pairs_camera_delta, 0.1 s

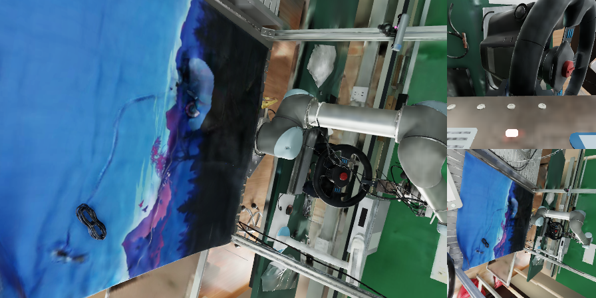R 624 143 1322, -79 -20 57, -56 -14 -82, 31. Camera 577, 79 20 -58

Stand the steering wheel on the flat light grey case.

position x=+6 y=-3 z=+22 rotation rx=+0.1 ry=+0.1 rz=-0.5 grip=-31
